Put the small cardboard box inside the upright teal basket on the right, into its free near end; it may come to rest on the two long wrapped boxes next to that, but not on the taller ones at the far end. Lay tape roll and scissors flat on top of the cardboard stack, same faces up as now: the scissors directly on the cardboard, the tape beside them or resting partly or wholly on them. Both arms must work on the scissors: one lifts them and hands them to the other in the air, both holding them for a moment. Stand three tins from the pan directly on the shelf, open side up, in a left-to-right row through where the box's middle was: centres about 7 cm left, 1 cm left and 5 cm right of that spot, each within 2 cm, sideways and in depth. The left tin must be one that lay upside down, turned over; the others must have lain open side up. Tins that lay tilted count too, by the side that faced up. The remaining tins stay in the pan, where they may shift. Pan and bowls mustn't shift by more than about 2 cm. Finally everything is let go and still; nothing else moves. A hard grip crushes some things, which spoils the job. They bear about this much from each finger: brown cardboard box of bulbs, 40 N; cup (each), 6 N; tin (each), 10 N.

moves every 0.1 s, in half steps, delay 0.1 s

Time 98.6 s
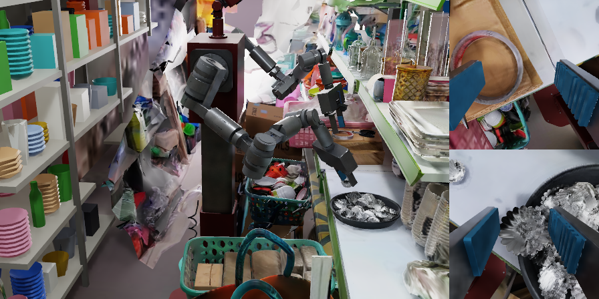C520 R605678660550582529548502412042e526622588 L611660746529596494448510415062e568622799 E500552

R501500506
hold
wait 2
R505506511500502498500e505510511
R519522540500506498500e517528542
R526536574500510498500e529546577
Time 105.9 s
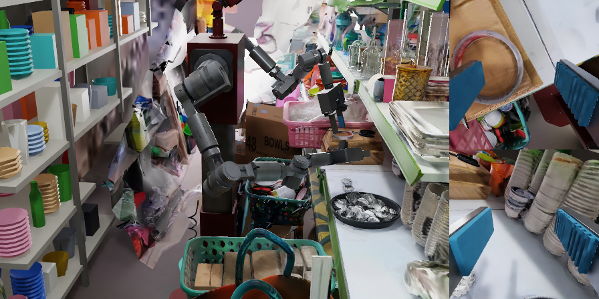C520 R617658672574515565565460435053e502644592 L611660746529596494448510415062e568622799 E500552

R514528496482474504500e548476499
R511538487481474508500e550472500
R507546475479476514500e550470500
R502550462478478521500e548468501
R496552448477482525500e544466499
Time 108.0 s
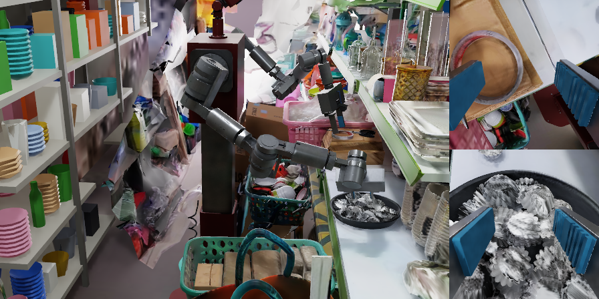C520 R612684641527570567596488473050e528624592 L611660746529596494448510415062e568622799 E500552

R500510502
R502510502
R500510502
R500508502
R500504502
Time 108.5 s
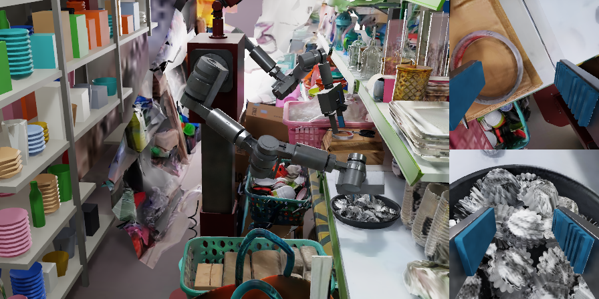C520 R613686642527570567596488473049e529625594 L611660746529596494448510415062e568622799 E500552

R502504502
R502506502
R500506502
R500504502
R500504502
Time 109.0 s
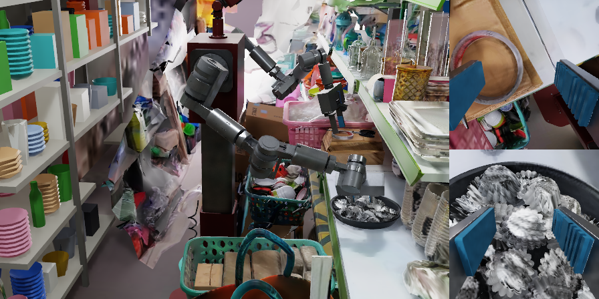C520 R613687642527569567596489473049e529626594 L611660746529596494448510415062e568622799 E500552

R500506504
R502506504
R502504502
R500504502
R500506502
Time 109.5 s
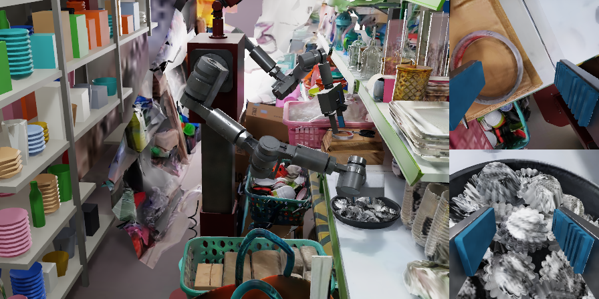C520 R613689643527569567596489473049e529627595 L611660746529596494448510415062e568622799 E500552

R500508502e504508514
R500504502e503508512
R500502502500500500492
R500500500500500500492
hold
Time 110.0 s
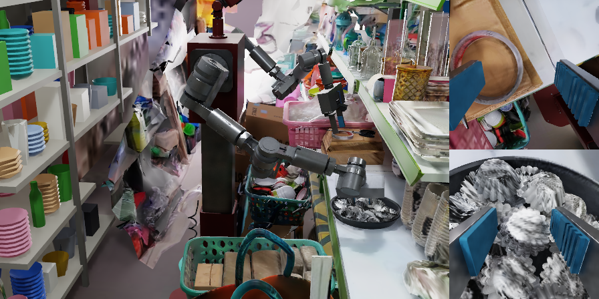C520 R613690643527569567596488473045e530628597 L611660746529596494448510415062e568622799 E500552

hold
hold
R500500500500500500506
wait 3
R500490500
R500478500
R498476500
R498474500
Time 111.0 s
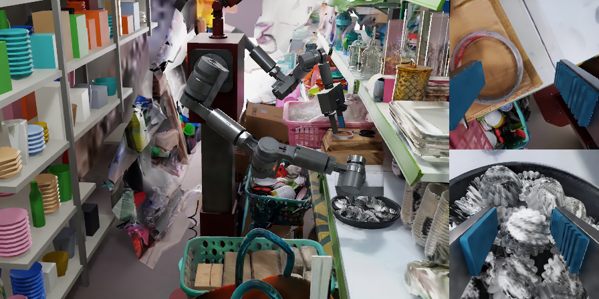C520 R613688643527570567596489473045e529627596 L611660746529596494448510415062e568622799 E500552

R498474498
R498474498
R498486498
hold
hold
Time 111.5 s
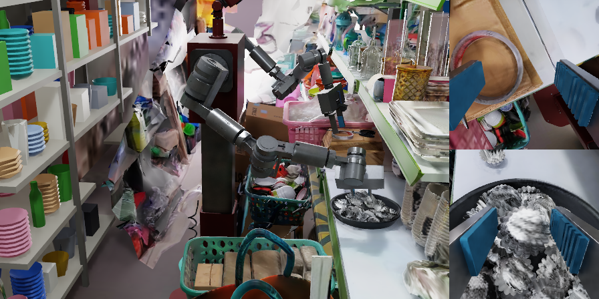C520 R612682643527569567596489473045e528626593 L611660746529596494448510415062e568622799 E500552

hold
R500498504500500502500e504498502
R503492512504504504500e502498502
R505486524511508507500e500500500
R504478536517512510500e498502500
R505470546524516513500e498502498
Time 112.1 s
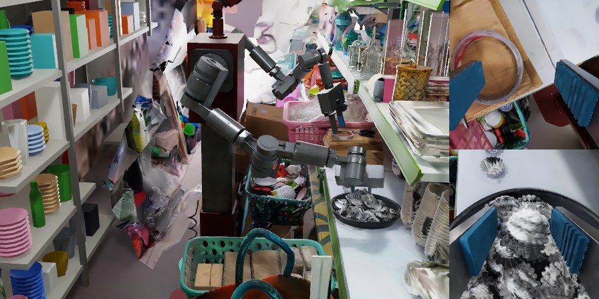C520 R613680647527567569595494469045e528625593 L611660746529596494448510415062e568622799 E500552

R504466552528520519500e496502498
R503462558533522524500e496504498
R501456562535524528500e498504500
R499452564538526536500e496502498
R499452564543526541500e498502500
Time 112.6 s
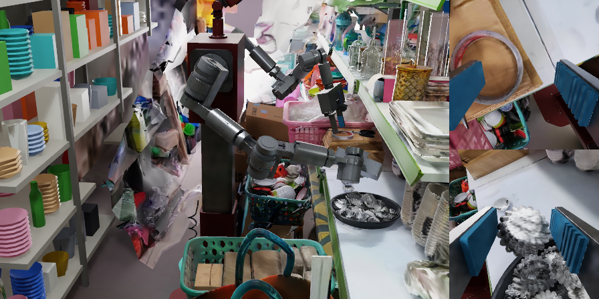C520 R614669662530550581584527453045e528626593 L611660746529596494448510415062e568622799 E500552

R497452563546526547500e498502500
R495454561548526553500e496504500
R496458555549526559500e496504500
R497464549548524565500e498504500
R499470542548524569500e498504500
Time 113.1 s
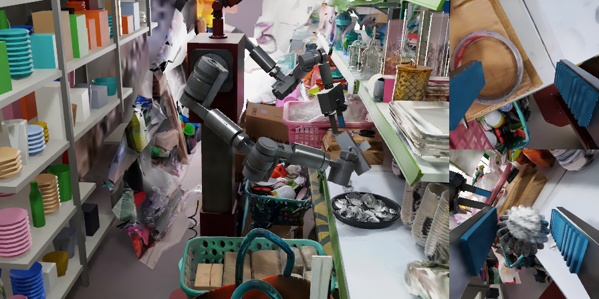C520 R613656678532527591545580460045e527626593 L611660746529596494448510415062e568622799 E500552

R500480534548524573500e496504498
R501490528547522575500e496504500
R502500522545520575500e498504500
R504510516543520576500e496504500
R505520511541518574500e496506500
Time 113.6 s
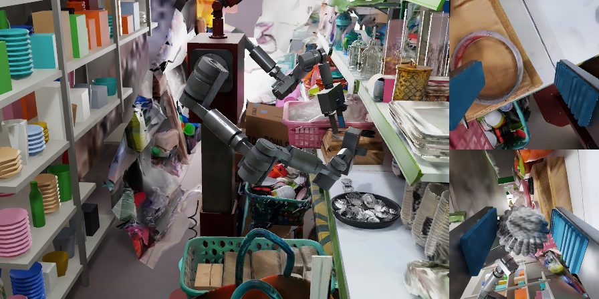C520 R614653686538510592474597500045e526627593 L611660746529596494448510415062e568622799 E500552

R503526508536518572500e496504500
R501532506534516569500e496504498
R500536502529514561500e498504500
R498536502524514556500e498504500
R498534500521512546500e498502498
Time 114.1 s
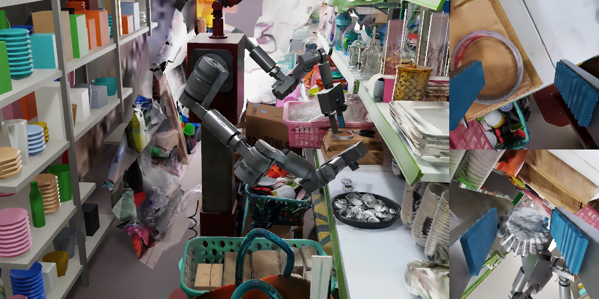C520 R614661688547508588426557534045e526628593 L611660746529596494448510415062e568622799 E500552

R498530498518510536500e498502502
R496522500513506527500e498502500
R498514500506504515500e498502500
R500506500501502506500e500500500
hold
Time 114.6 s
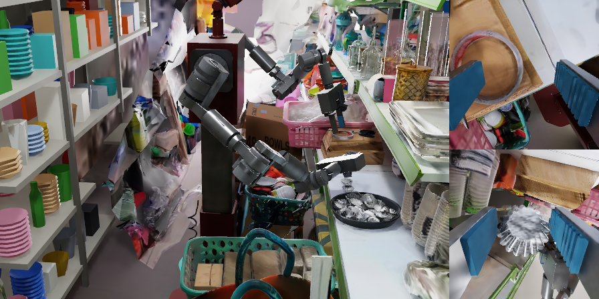C520 R613667688550511586416532544045e525629593 L611660746529596494448510415062e568622799 E500552

hold
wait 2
L499504488494502503500e498506498
L489514457483508508500e489516493
L479522418467514514500e480530484
L471522385454518517500e469540477
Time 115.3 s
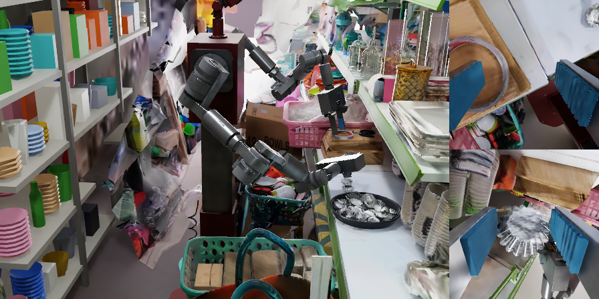C520 R613667688550511586416532545045e525629593 L609661740525596484444500417062e566625798 E500552

L471514364442518519500e459548472
L476500360434514518500e450552467
L489488368429508516500e444552466
L505480387429498512500e440548466
L522478413435486509500e438544469
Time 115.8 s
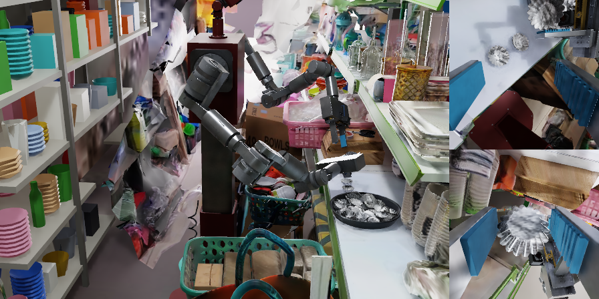C520 R613667688550511586416532545045e525629593 L605662706507573432438450440062e555636790 E500552

L534484442444480506500e440536470
L538492466456478505500e449528474
L532500484468480504500e462518480
L521502494482488502500e477510489
L508502499492496501500e491502495
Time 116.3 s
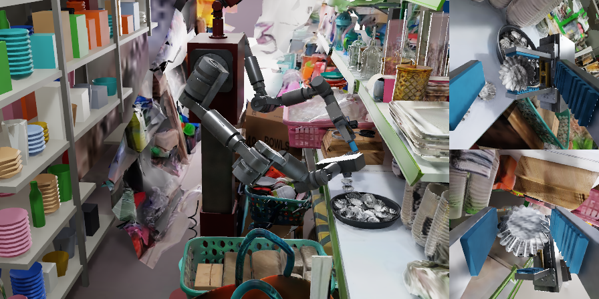C520 R613667688550511586416532545045e525629593 L613659694518540410448426457062e542644784 E500552

hold
hold
hold
hold
R500498502 L500502496
R500498504 L499504494
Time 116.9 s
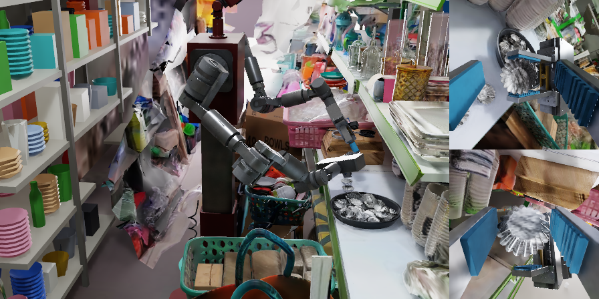C520 R613667688550511586416532545045e525629593 L613659694519538409449425458062e541645784 E500552

R500496504 L499504494e513506527
R501496506 L500504496e518506534
R501496506 L500508498
R500496504 L500504498
R500496504 L500504498e515502526
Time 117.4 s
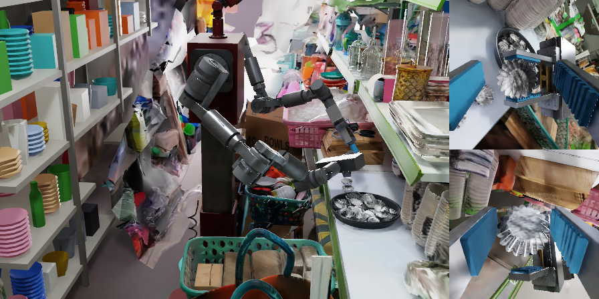C520 R613667689550511586416531545045e525629593 L613660692519537409448425459062e543646788 E500552

R500496504 L500504496e520502534
R501496506e494510505 L500506496
R501496506e494512505 L500506496
R501498506 L500506496e515498523
R500498504 L500504496e522496532
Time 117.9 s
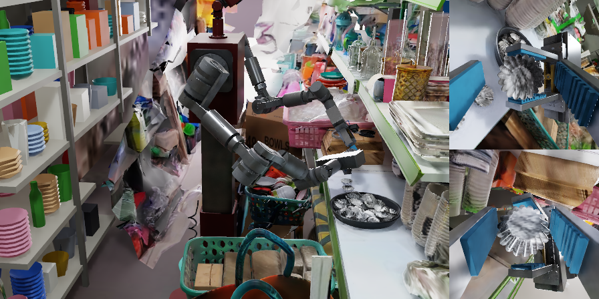C520 R613665690550511586416532545045e525630593 L613661691519537409449425459062e545646793 E500552

hold
hold
hold
hold
L500502498
L500504496
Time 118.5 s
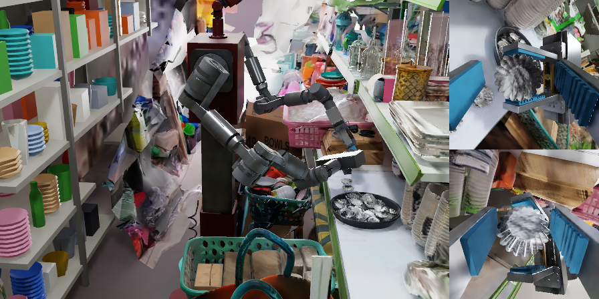C520 R614665690550511586416532545045e525630593 L613662691519537409448425459062e548645796 E500552

L500504496
L500506496e519492522
L500504496e521492528
L500506498
L497502494
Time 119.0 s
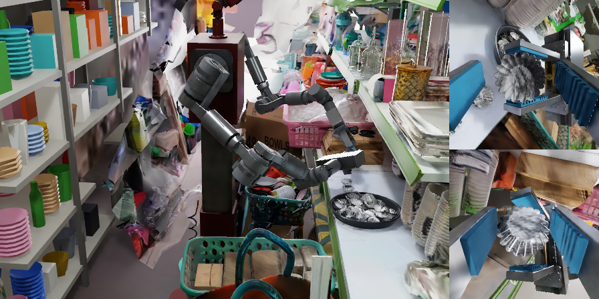C520 R614665690550511586416532545045e525630593 L613663690519537409448425459062e550644799 E500552

L497504494
L500504496e514492515
L500502496e518490518
L502504500502500500479
L500502500502500500479
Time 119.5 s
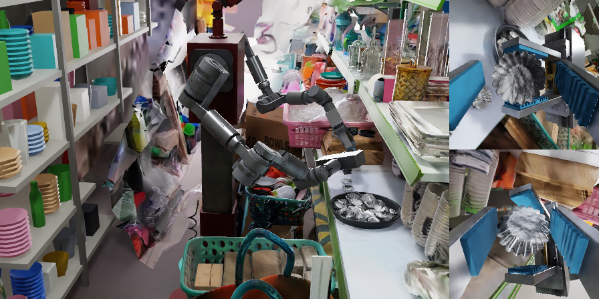C520 R614665690550511586416532545045e525630593 L612663688519537409448425459056e552643801 E500552

L500500500500500500491
L500500500500500500495
hold
hold
L500502500500500500506
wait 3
R500500500500500500514
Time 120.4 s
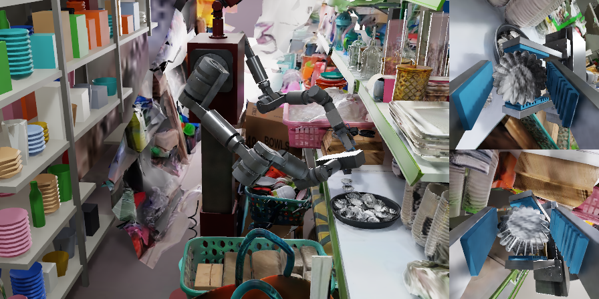C520 R614665690550511586416531545045e525630593 L612663688519538409449425458045e552643801 E500552

R500500500500500500514
R500500500500500500505
hold
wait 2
R498500496
R495498491
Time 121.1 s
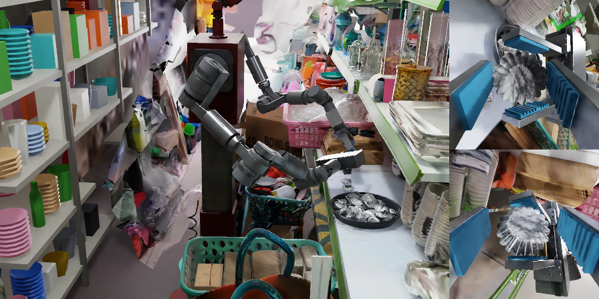C520 R613665690550511586416531545058e525630593 L612663688519538409449425458045e552643801 E500552

R495496489
R495496491
R498498496
R495494492
R492490487
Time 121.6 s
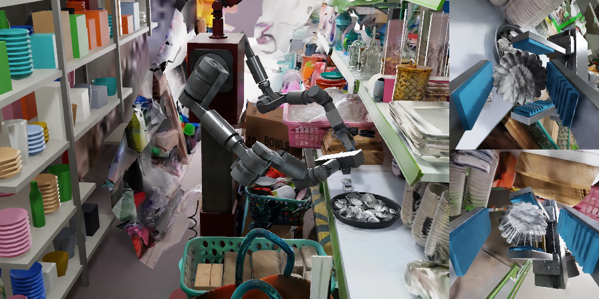C520 R612664688550511586416532545058e523629591 L612663688519538409449425458045e552643801 E500552

R494486485
R495482489
R497488494
Re494508501
Re494510503
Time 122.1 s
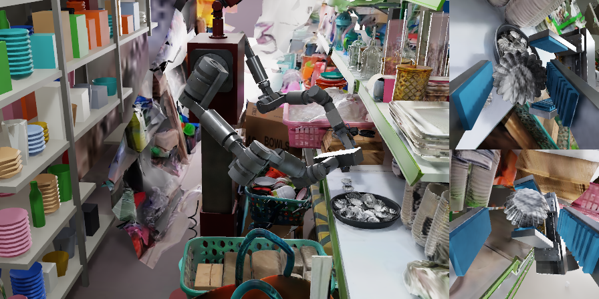C520 R611661686550511586416532545058e522627588 L612663688519538409449425458045e552643801 E500552

hold
hold
hold
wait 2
L499506506504500500500e500500502
L498524520517502494500e503498506
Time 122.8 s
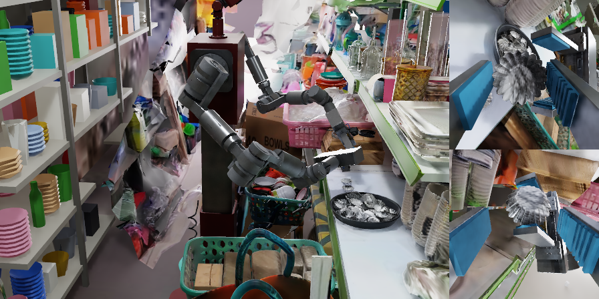C520 R611661686550511586416532545058e521628588 L612664689519538410449425458045e552643801 E500552

L505544542533504486500e507496511
L515552559542502481500e510494515
L524548568542498479500e510494517
L527536565536496482500e508496515
L521520546525496487500e505496508
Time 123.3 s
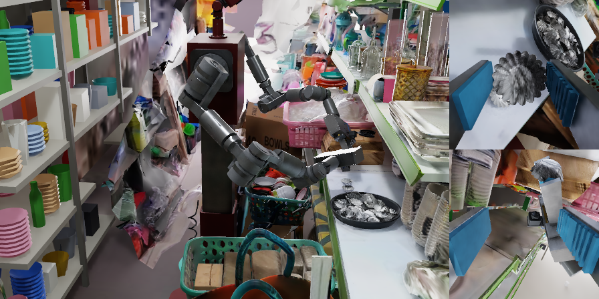C520 R611661686550511586416532545058e521628588 L615675702525561425440449438045e554642804 E500552

L510506517509498495500e502498502
hold
hold
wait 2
L492514499508502501500e503496492
L476544501532506498500e508484467
